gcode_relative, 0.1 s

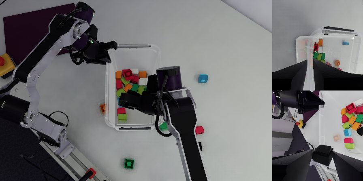R 230 159 234, -20 68 -70, 49 -55 -67, 38. L 309 325 164, 31 -35 -89, 60 -65 46, 10. Camera 61 -23 970, 27 24 -93, 66 -75 0

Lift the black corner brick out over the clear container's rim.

T1 G91 G1 X0.0 Y0.0 Z0.0 A0.0 B0.0 C0.0 S0.0
T2 G91 G1 X3.6 Y13.5 Z0.3 A0.1 B0.1 C2.8 S0.0
